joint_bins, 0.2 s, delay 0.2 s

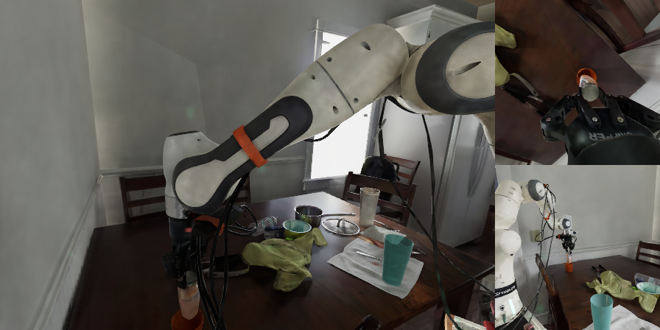R joints 21 27 0 -102 1 129 10, 612 231 194, -1 -1 -100, -19 98 0, 42. Camera 200 552 586, 59 -78 -21, -79 -61 3

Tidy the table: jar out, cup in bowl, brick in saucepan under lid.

128 128 128 128 128 128 128 6
